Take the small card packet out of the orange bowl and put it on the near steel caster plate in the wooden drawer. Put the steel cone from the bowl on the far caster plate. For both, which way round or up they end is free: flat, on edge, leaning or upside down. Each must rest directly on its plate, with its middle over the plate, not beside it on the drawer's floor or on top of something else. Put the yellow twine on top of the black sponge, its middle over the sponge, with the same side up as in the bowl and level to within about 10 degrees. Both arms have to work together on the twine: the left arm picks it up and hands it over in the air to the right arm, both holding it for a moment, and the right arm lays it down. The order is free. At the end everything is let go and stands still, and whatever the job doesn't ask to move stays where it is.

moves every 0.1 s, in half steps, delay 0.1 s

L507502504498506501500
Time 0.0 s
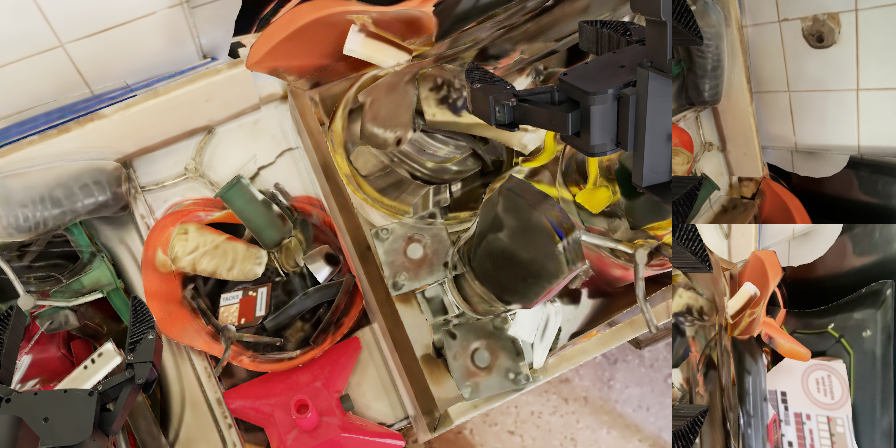C568 R540624344467557575592502540106e606631262 L437653297493524597600500508105e451632150

L513504507495512505500
L521504516492522508500e421500517
L528504520489528512500e404500527
L529504522488530515500
L533502523489532512500
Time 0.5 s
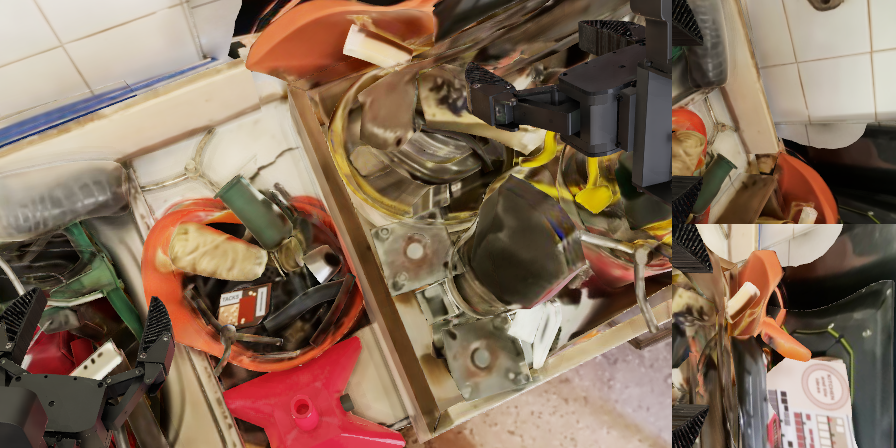C568 R540624344467557575592502540106e606631262 L443655299507532594599505490105e438632155

L531502525489532512500
L529504524488532513500
L531506525488532513500
L533506523488532513500
L533506523488534513500
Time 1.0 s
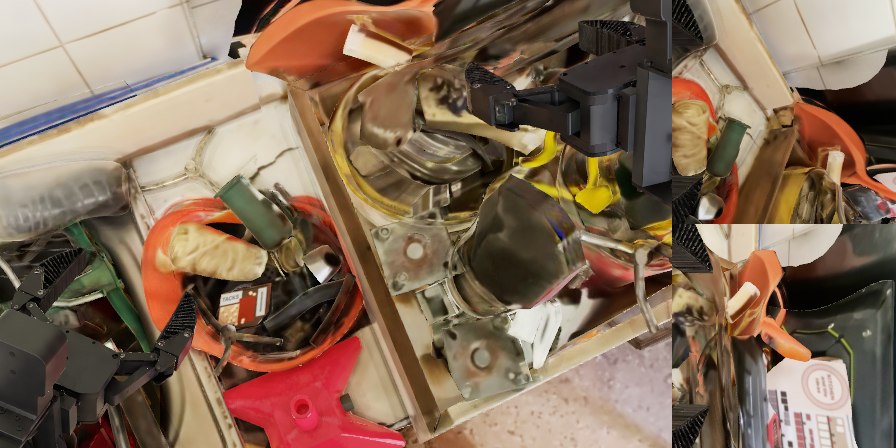C568 R540624344467557575592502540106e606631262 L452657304530545584591513461105e420633169

L533508525488534513500
L531508525488532513493
L533508523487532511493
L531508523487532511488
L531506525488532513491
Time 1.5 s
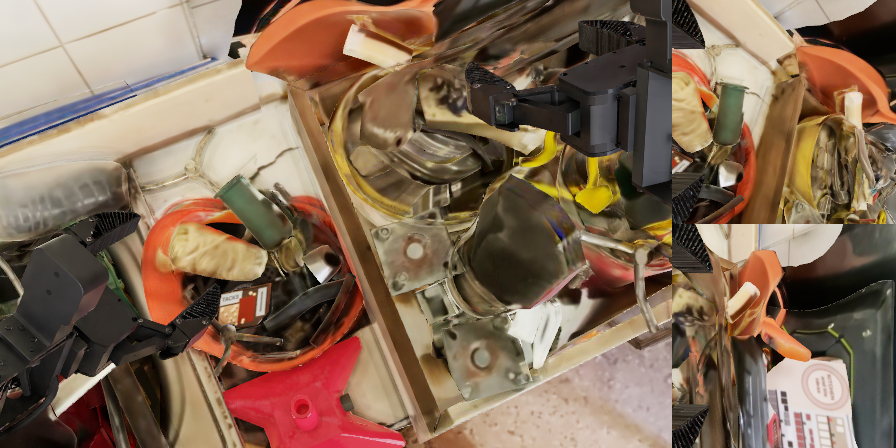C568 R540624344467557575592502540106e606631262 L461660309548558566573515433100e406630190

L531508525488532513488
L531508525488532513492
L529510524488532513489
L529510522486532513492
L531510523486532513488
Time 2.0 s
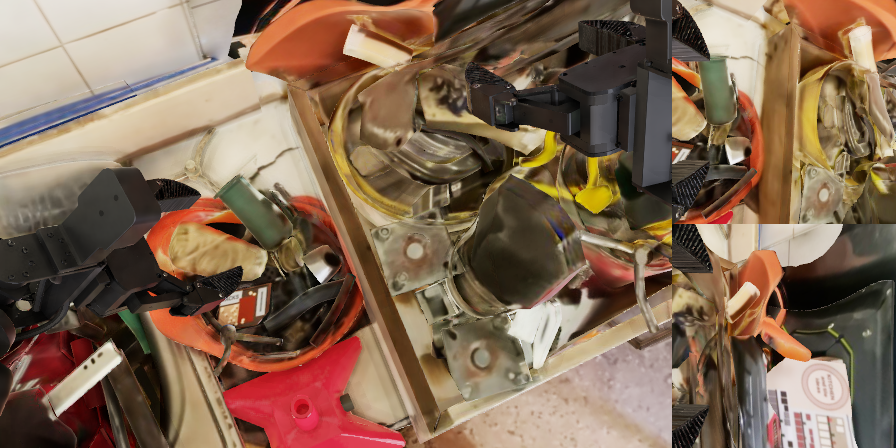C568 R540624344467557575592502540106e606631262 L470663314557571542548512413084e400624213

L533508523488532513491
L532510521488532513488
L530512518489532512492
L528516518487532511489
L527518515486532513492
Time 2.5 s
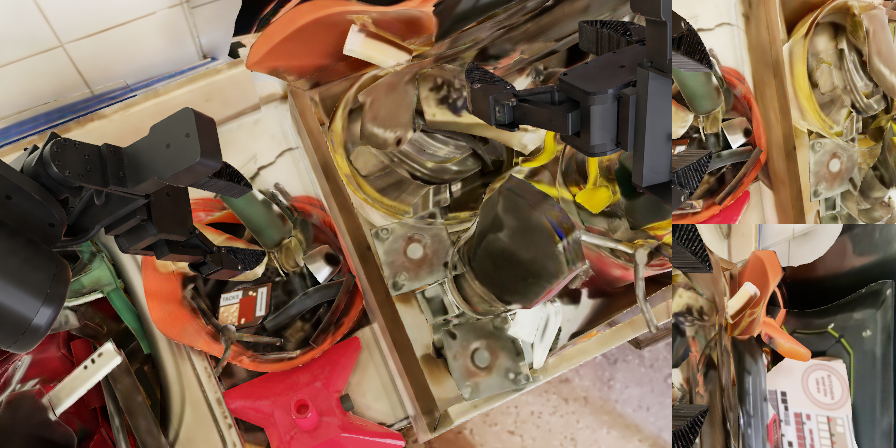C568 R540624344467557575592502540106e606631262 L478666318557581515520504402069e404618234

L526518513488532513491
L524518510488532513494
L523522508486532513500
L521522507487528511500
L511516505492518508500
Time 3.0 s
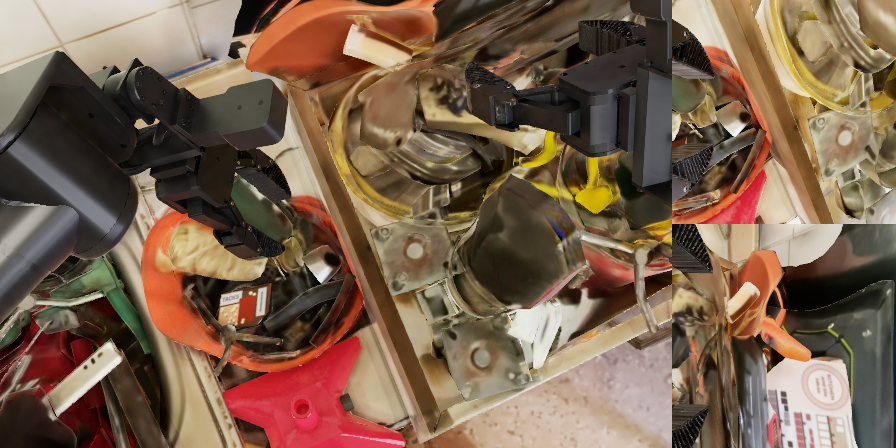C568 R540624344467557575592502540106e606631262 L484671320549587489490493401059e414613251

L506514502494514507500
L506514500494514507500
L509514498495514505500
L507512498495512505500
L502508499497508503500
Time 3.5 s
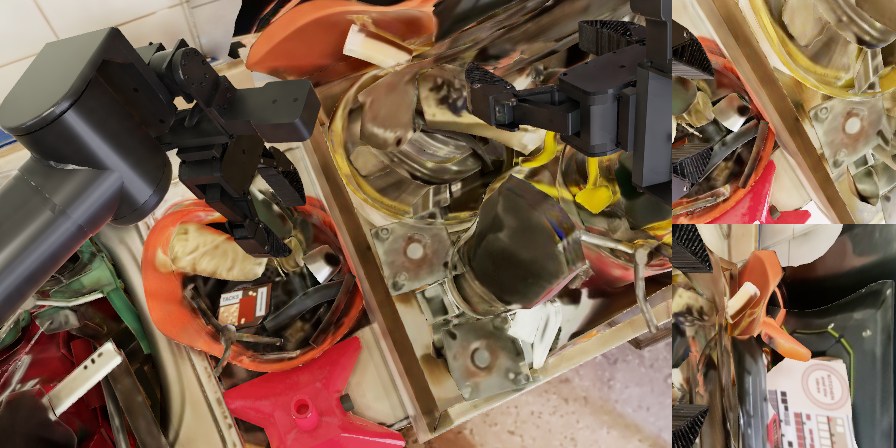C568 R540624344467557575592502540106e606631262 L487675319542588477477486404059e421611258

L504508499497508503500
L505512497495510505500e513482520
L505510497497508503500e510480517
L498504501
hold
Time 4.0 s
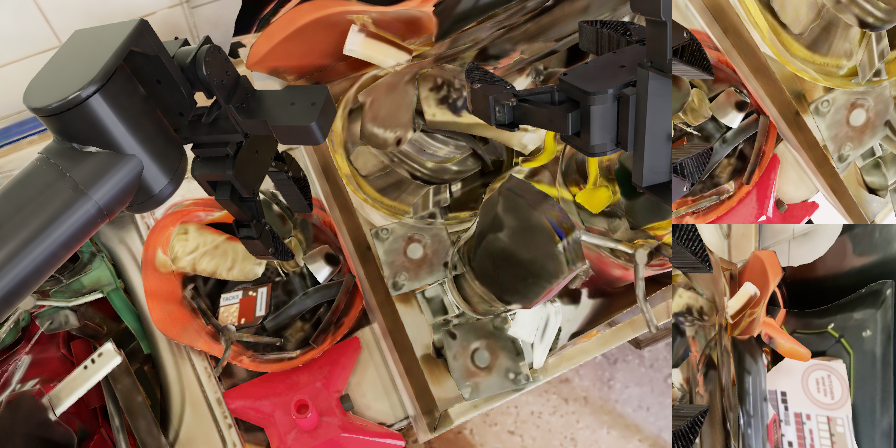C568 R540624344467557575592502540106e606631262 L488677319538588472471483406059e424609261

hold
hold
L507520498500498500500
L514540493500494500500
L519550484
L519546484
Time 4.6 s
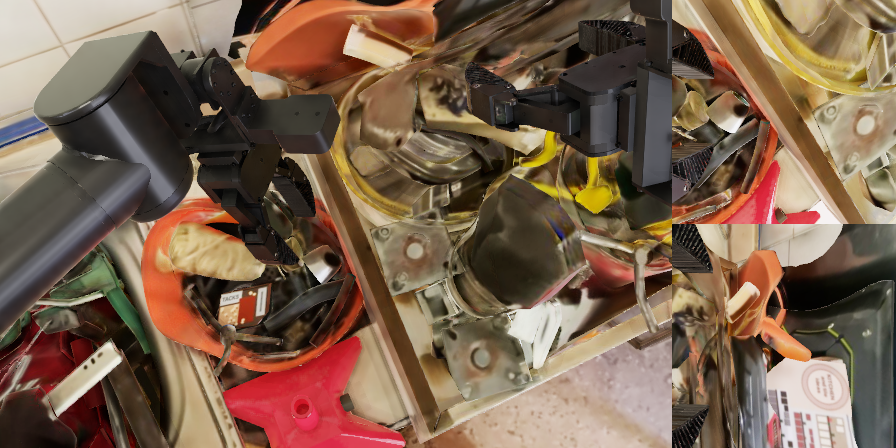C568 R540624344467557575592502540106e606631262 L489682318538589474473483405059e425610260

L516536488498498499500
L510522492
L508518494
L510518494
L511518490
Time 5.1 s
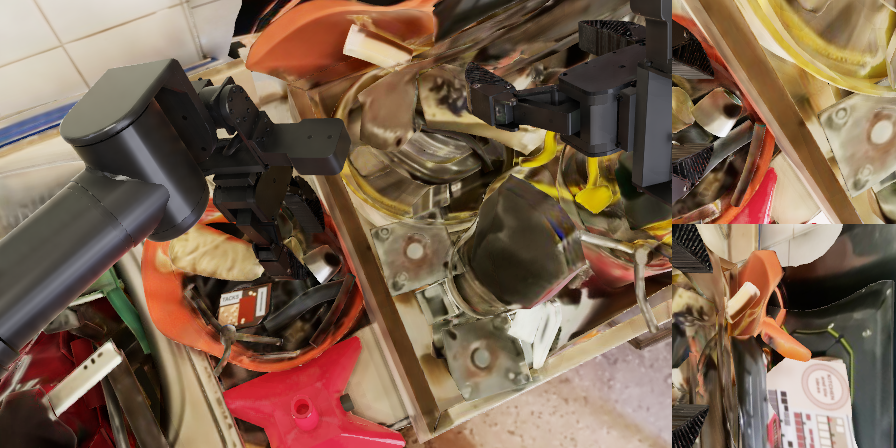C568 R540624344467557575592502540106e606631262 L492689317539588474474483405059e427614259

L508516492
L505512495
L507512496
L507514496
L508514494
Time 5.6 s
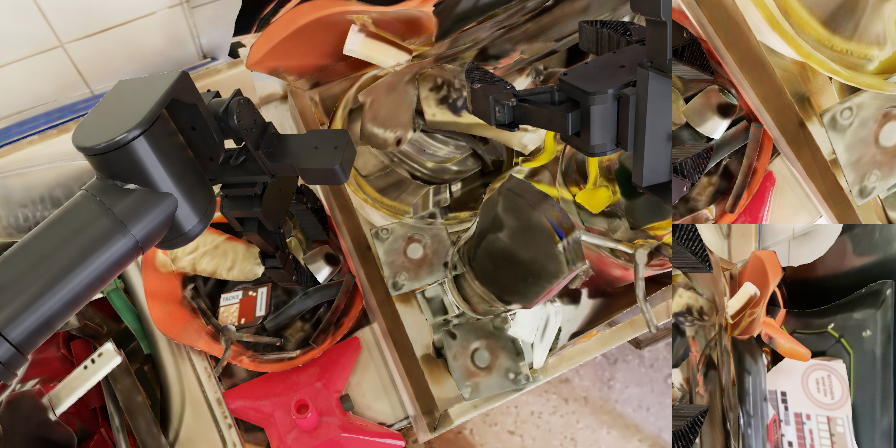C568 R540624344467557575592502540106e606631262 L493692315539588474474483405059e428615259

L505510495499500502460
L505504497500500500460
L503502497500502500460
L503502497500502500460
L502502499500500500460
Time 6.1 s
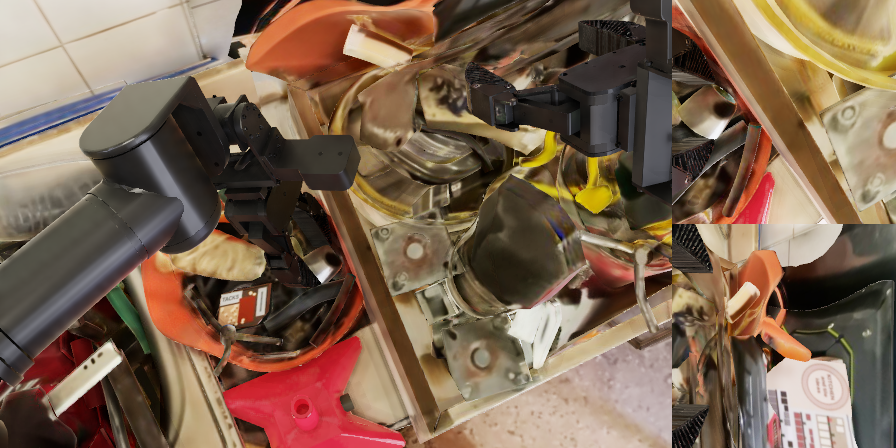C568 R540624344467557575592502540106e606631262 L494693315538589474474483405049e428616259

hold
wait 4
L502480499
L502458499
L494424507502498499490
L488404515504494499490
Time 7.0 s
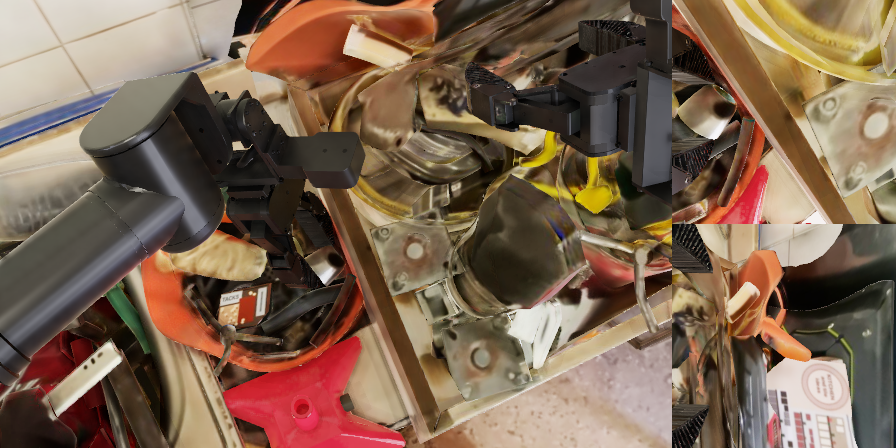C568 R540624344467557575592502540106e606631262 L494688314538588473474482405049e426614259

L477390523507490498490
L473384524509488496490
L478382521511484497490
L492382514511482497490
L523412498511484497490
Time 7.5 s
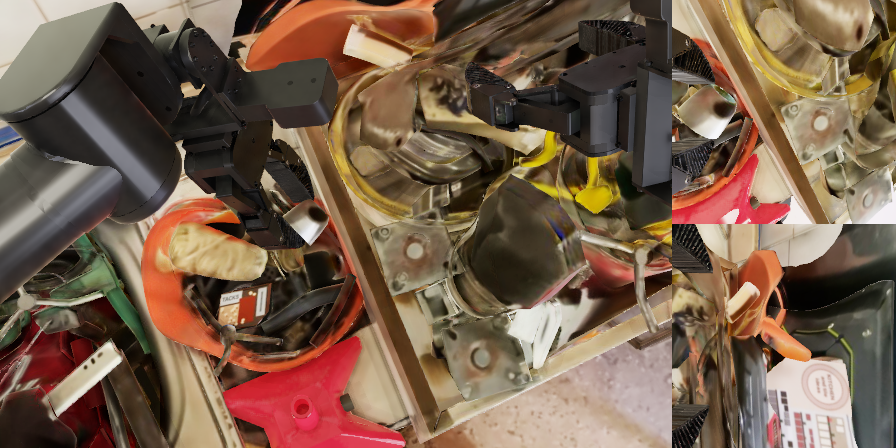C568 R540624344467557575592502540106e606631262 L490662318542589483486488402049e418606259

L547442485511486497490
L561458472509490496490
L566472470507492496490
L568486468505492497490
L569494466505492497490
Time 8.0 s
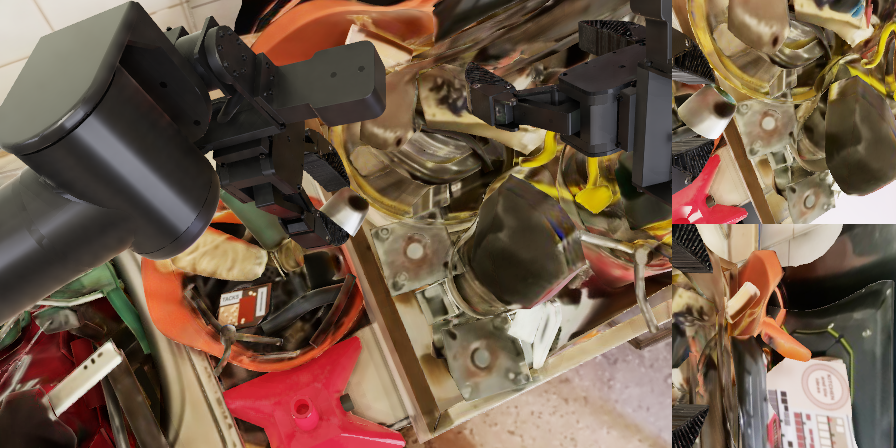C568 R540624344467557575592502540106e606631262 L502651314545589496499496400049e419605260

L545494479
L542504482502498499490
L547514487504494499490
L553516479502496499490
L528510487
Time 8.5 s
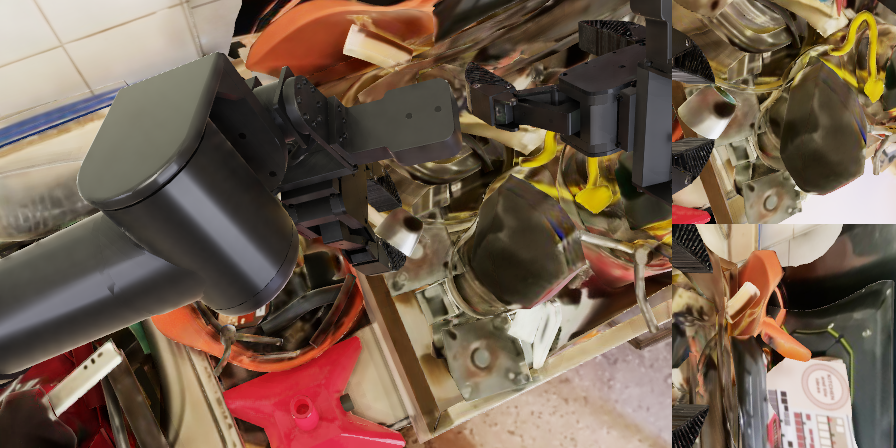C568 R540624344467557575592502540106e606631262 L515652309546589502504500400049e427610262

L513516497
L507524504
L508528502
L508520502
L505516503
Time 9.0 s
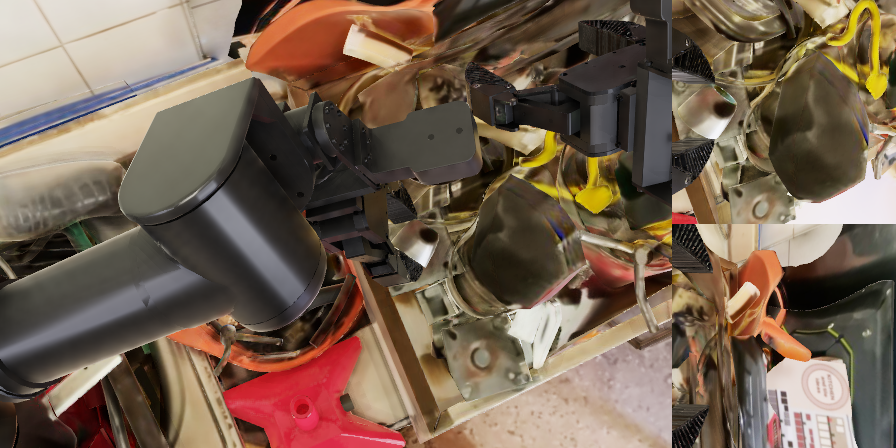C568 R540624344467557575592502540106e606631262 L518657308546589502505500400049e430614261

L504510501
L502510501
L502512501
L502516501
L502512501
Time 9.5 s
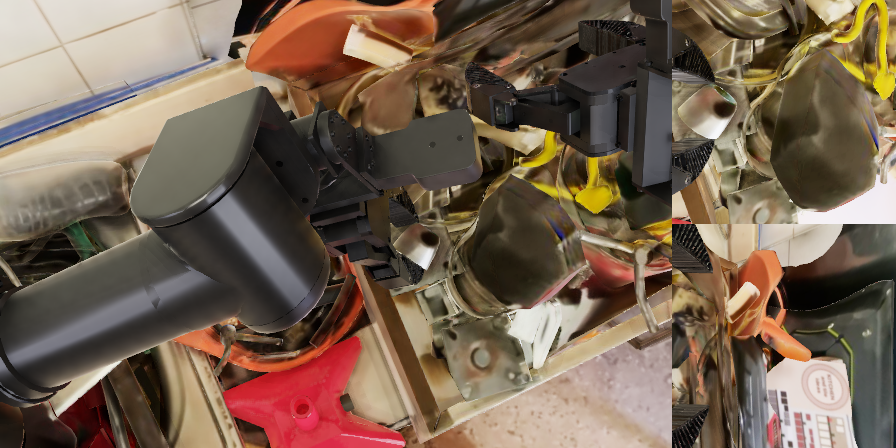C568 R540624344467557575592502540106e606631262 L519661309546589502505500400049e431615260

L500506500e494494500
Le493490502
L495498505
L497498505
L497498503
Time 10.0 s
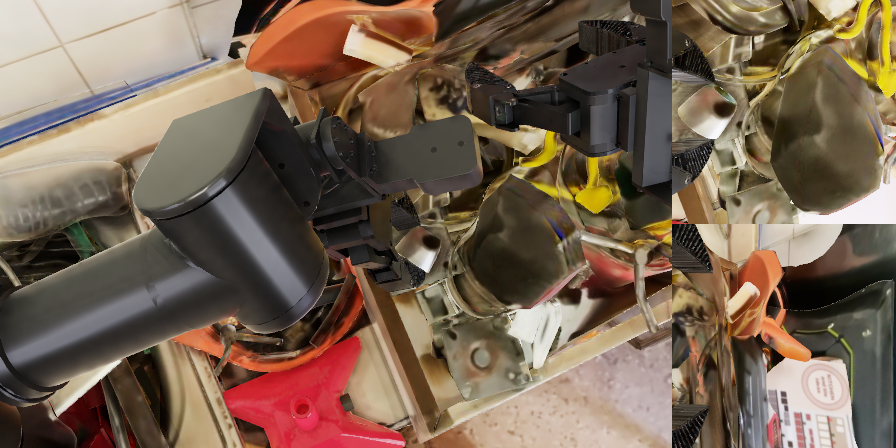C568 R540624344467557575592502540106e606631262 L519662308547588502505500400049e430615260

hold
hold
hold
L498498501500500500514
L498498501500500500514
L496498501500500500512
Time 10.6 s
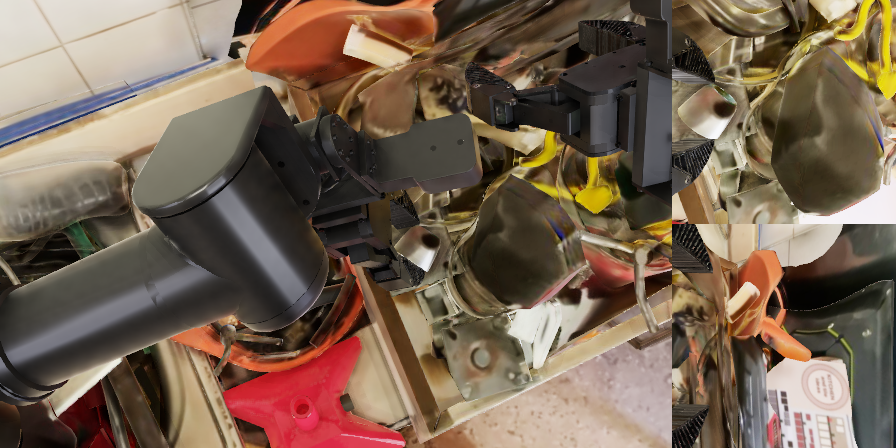C568 R540624344467557575592502540106e606631262 L519662309546589502505500400053e430615261

L496496499500500500505
L488478499
L480460499
L452442502501502504500
L430436498502504509500
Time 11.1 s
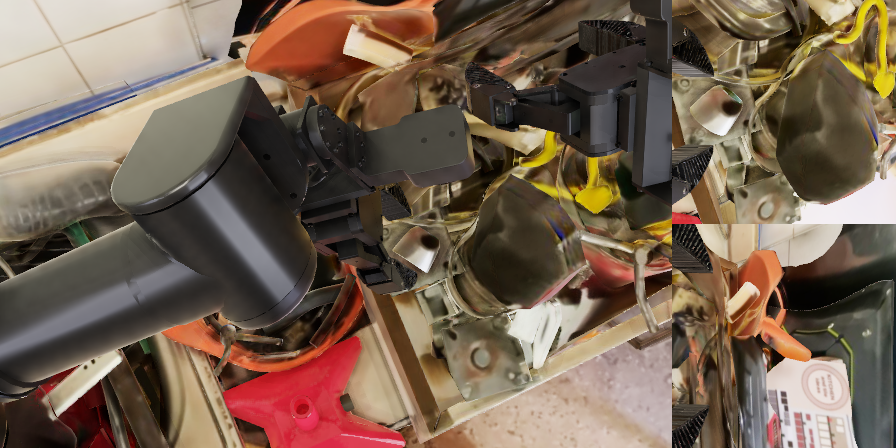C568 R540624344467557575592502540106e606631262 L516657308546589501504499400061e427612261

L422454507505504514500
L426476506502506515500
L427490502500506515500
L426502508502506515508
L427512512502506515508
